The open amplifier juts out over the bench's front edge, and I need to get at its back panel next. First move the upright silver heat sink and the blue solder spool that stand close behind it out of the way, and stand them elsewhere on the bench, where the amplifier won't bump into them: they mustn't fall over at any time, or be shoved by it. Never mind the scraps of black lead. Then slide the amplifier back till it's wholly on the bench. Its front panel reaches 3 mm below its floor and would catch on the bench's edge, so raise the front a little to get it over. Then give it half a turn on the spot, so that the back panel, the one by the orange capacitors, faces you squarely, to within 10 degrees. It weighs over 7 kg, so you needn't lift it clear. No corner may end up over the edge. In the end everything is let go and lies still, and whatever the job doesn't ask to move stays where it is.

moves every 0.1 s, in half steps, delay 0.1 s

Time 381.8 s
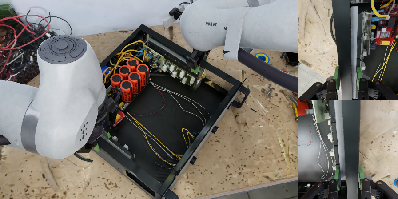C561 R535664372500600497559502581037e582549276 L469661312500600497559502581034e442530218

R488506484506496501490 L495506479506496499490
R488506484506496501490 L495506479506496499490
R488506484506496501490 L495506479506496499490
R488506484506496501490 L495506479506496499490
R488506484506496501490 L495506479506496499490
R488506484506496501490 L495506479506496499490
R488506484506496501490 L495506479506496499490
R488506484506496501490 L495506479506496499490
R493498495506498501490 L499496492506496499490
R495490507506498501490 L501488506506496499490
R494484509506498501490 L503482509508496499490
R494478511506498501490 L502476511508496499490
R490472513506498501490 L504470511509496497490
R488468514506498501490 L506462511509496497490
R485462518506498501490 L508456511509496497490
R483456520508498501490 L511450510509496497490
R480450521508498501490 L513444510509496497490
R478444525508498499490 L515438510509496497490
R476438526508498499490 L517432511509496497490
R473432530508498499490 L518424511509496497490
R471432530508498499490 L521424509509496497490
R469432531510498502490 L523424508509496497490
R467432531512498502490 L523424506509496497490
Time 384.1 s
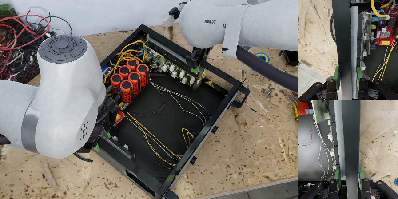C561 R535664372501600495559504581036e582550277 L469661312500600497559502581034e442530218

R465432531512498502490 L526426504509496497490
R462432532512498502490 L528426502509496497490
R460432532512498502490 L528426500509496497490
R460432534514498502490 L529426498509496497490
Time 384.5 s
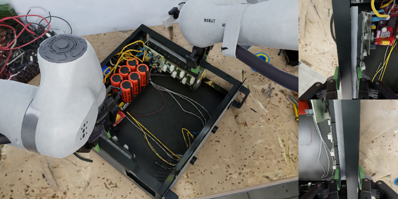C561 R535664372501600494559504580036e582550277 L469661312500600497559503581034e442530219

R458432534514498502490 L531426497509496497490
R458432534514498502490 L531426495509496497490
R456432535514498502490 L533426493509496497490
R456432535514498502490 L533426493509496497490
R454432535514498502490 L534426491509496497490
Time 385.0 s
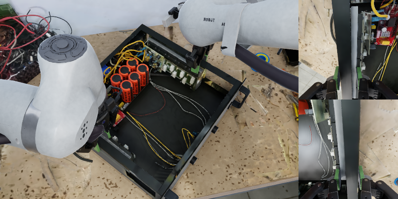C561 R535664372501600494559504580036e581551277 L469661312500600497559503581034e442530219

R454434535514498502490 L536426490509498497490
R452434535516498503490 L536426488509498497490
R452434537516498503490 L536426488509498497490
R450434537515498504490 L539426486509498497490
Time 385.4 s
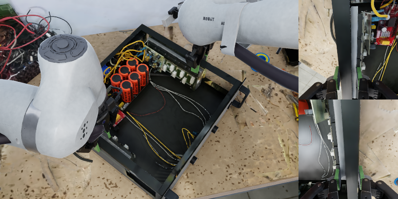C561 R535664373502600493559504580036e581551277 L469661312500600497559503581034e442530219

R450434537515498504490 L539426484509498497490
R448434536515498504490 L539426482509498497490
R445434538515498504490 L541426482509496497490
R445434538515498504490 L542426480509496497490
R443434538515496504490 L542426478509496497490
R443434538515496504490 L542426476509496497490
R441434537515496504490 L542426476509494497490
R442434535515494504490 L543426474509494497490
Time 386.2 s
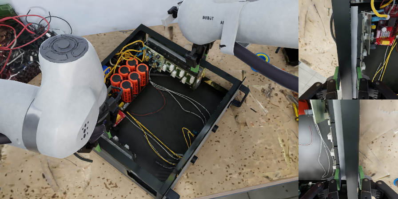C561 R535664373502600493559505581036e581552278 L470661312500600497558503581034e442530219

R440434535515494504490 L543426474511494498490
R440434533515494504490 L543426472511494498490
R440434533515494504490 L543426472511494498490
R438434531515494504490 L541426472511494498490
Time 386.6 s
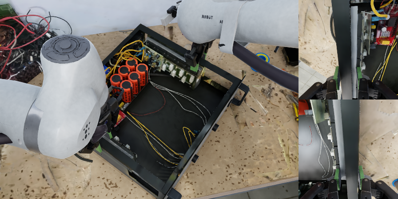C561 R534664374502600493558504582036e581552278 L470661311500600497557503582034e442530218

R438434531515494504490 L541426470511494498490
R439434529515494504490 L541426470511494498490
R437434528515494504490 L541426470511494498490
R437434528514494504490 L542426468511492498490
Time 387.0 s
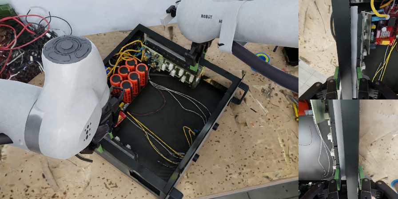C561 R534664374502600494557504582036e581553279 L471661311500600497556503583034e442530218

R435434526514494504490 L542426468511492498490
R435434526514494504490 L542426466511492498490
R435434524514494504490 L542426466511492498490
R435434524514494504490 L542426466511494498490
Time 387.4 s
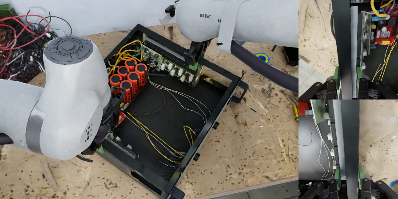C561 R534664375502600494555504583036e581553279 L471661311500600497555503584034e442530218

R436434522514494504490 L542426466511494498490
R434434522514494504490 L542426464511492498490
R434434522514492504490 L542426464511492498490
R434434520514492504490 L542428464511492498490
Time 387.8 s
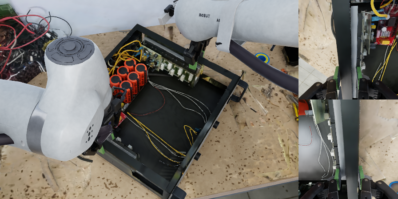C561 R533664376502600494554504584036e580554279 L472661310500600497554503584034e443530218

R434434520514492504490 L542428464511492498490
R434434518514494504490 L540428464511494498490
R434434518514494504490 L541428462511494498490
R500500500500500500490 L500500500500500500490
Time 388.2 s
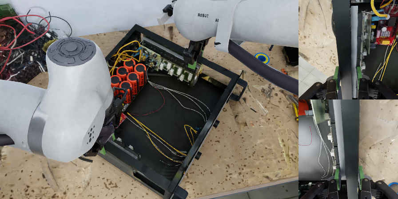C561 R533664376502600494553504585036e580554280 L472661310500600496552503585034e443529218

hold
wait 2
R500500500500500500517 L500500500500500500520
R500500500500500500517 L500500500500500500520
R500500500500500500517 L500500500500500500520
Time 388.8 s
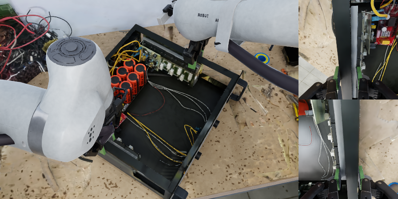C561 R533664376502600494553504585039e580554280 L472661310500600496552503585037e443530218

R500498500500500500511 L502498502500500500513
R500496498 L502496502
R501494496 L502494502
R501494496 L502494500
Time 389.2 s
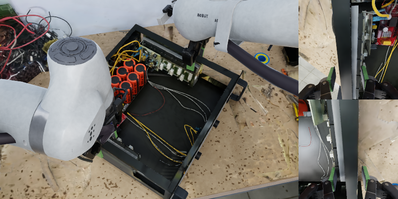C561 R533665377502600494553504585053e580555280 L472662310500600495552504585053e443530219

R501494496 L500494500
R501494496 L500494498
R501494496 L500496498
R503494494 L500496498
R503496494 L500496498
R502500498504498501500 L503500494504498501500
R502504500510496504500 L503506492508496499500
R502508500512494504500 L506510491510496500500
R507508493510496502500 L504510488510496500500
R510506487504496501500 L502506488508496501500
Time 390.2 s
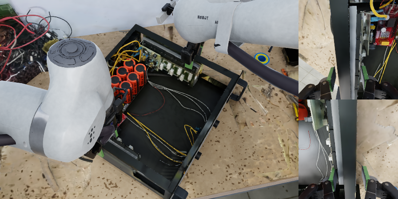C561 R531665378500600498552502586053e580554280 L473662310500600497552502585053e443530219

R510502487 L502500490506496501500
R510500489 L501498492506498501500
R508500489 L501498494
R506500489 L499498494
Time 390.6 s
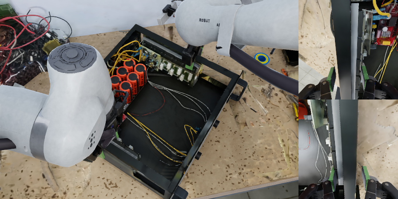C561 R532665378499600499551501586053e581554279 L473663310501600498551501586053e443530218

R506500491 L499498494
R505500493 L499498496
R505500497
hold
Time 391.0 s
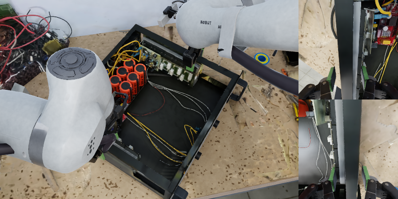C561 R532665377499600499550501586053e581553279 L473663309500600500551500586053e443529217

hold
hold
hold
hold
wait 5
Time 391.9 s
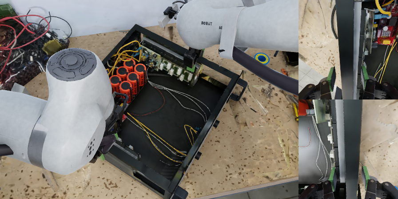C561 R533665377499600499550501586053e581552278 L473662309500600501551500586053e443529216

R500500502502500498460 L500502502498500500460
R500500502502500500460 L500502502498500500460
R498502502500502500460 L500502502498500500460
R501502504500502500463 L500502500498500500463
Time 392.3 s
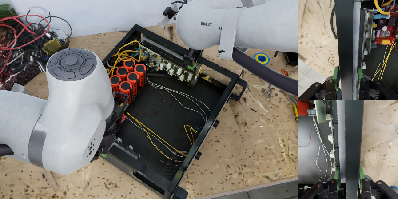C561 R532665376500600499550501587037e581552278 L473662309500600501551499586035e443529216

R501502504500502500463 L495500493498498502466
R501502504500502500463 L495500493498498502466
R501502504 L495500493498498502466
R501502504 L495500493
R501502504 L495500493
R501502504 L495500493
R501502504 L495500493
R501502504 L495500493
R501502504 L495500493
R501502504 L495500493
R501502504 L495500493
R501502504 L495500493
R501502504 L495500493
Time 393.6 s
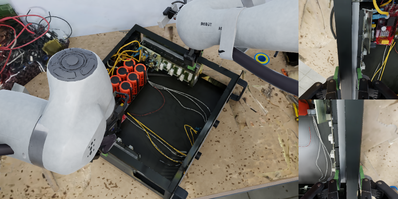C561 R532665376500600499550501587037e581552278 L473662309500600501551499586034e443529216

R501502504 L495500493
R501502504 L495500493
R501502504 L495500493
R501502504 L495500493
R501502504 L495500493
R501502504 L495500493
R501502504 L495500493
R499494506502502498490 L496492497
R497488508 L500484502
R496480510 L499478504496498499490
R496474512 L501470506
R494468515 L503464507
R489460517 L505456507500500498490
R487454518 L509448508
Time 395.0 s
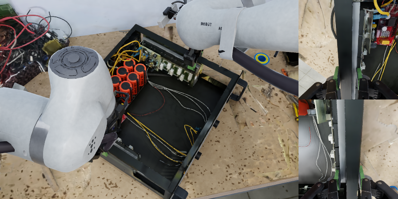C561 R532665376500600499550501587037e581552278 L473662309500600500550500586034e443529217

R484448522504504499490 L511442508
R480440523 L513434508
R477434527506502499490 L517428509
R473428528506502499490 L519420509
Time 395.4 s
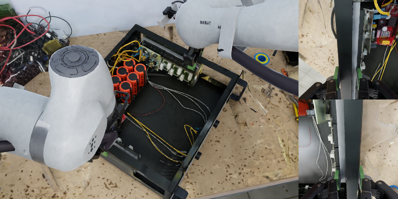C561 R532665376500600498551501586037e581553279 L473662309499600500550501587034e443529217

R471422532508500499490 L521414509
R469422531508500499490 L523414508
R466422533510500500490 L525414506505502497490
R464422533510500502490 L526414504507502497490
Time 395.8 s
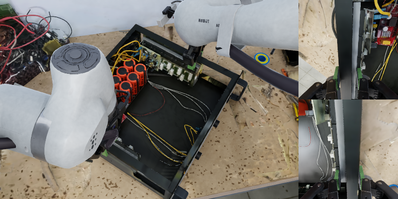C561 R532665376502600497551502586037e580553279 L473662309499600498550502587034e443529217

R462422534510498502490 L528414500507502497490
R460422534512498502490 L531414499507502497490
R456422534512498502490 L531414497505502497490
R456422534512498502490 L531414497505502497490
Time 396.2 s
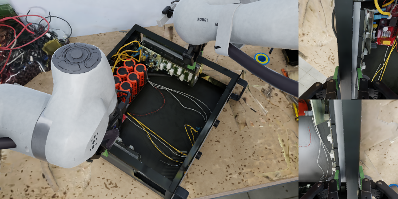C561 R532665377502600496551502586037e580554279 L474662309499600498549502587034e443529217

R454422533512498502490 L531414495507504497490
R454422533512498504490 L531414495507504497490
R452422535512498504490 L531414495507504497490
R450422535512498504490 L532414493507504497490
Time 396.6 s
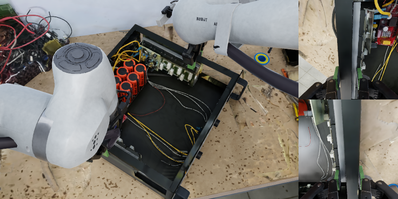C561 R532665377503600496551502586037e580554280 L474662309499600498549502587034e443529217

R450422535514498504490 L534414491507504495490
R448422534514498504490 L534414491507504495490
R448422534514498504490 L534414491507504495490
R446422534514498504490 L534414489507504495490
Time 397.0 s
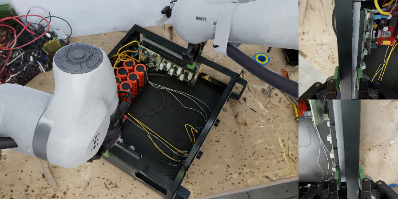C561 R532665377503600495551502586037e580555280 L474662309499600498548502588034e443529217

R446422534514498504490 L536414488507506495490
R444422534514500504490 L536414488507506495490
R442422533514500504490 L537414486507506495490
R442422535513498506490 L539414484507504495490
R440422535513498506490 L539414484507504495490
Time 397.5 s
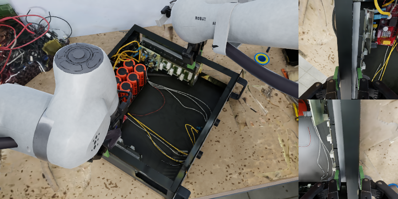C561 R532665377503600495551502586037e579555280 L474662309499600498548502588034e443529217

R440422535513498506490 L539414482507504495490
R438422535513496506490 L539414482507504495490
R438422535513496506490 L540416480507502495490
R436422534513494506490 L542416480507502495490
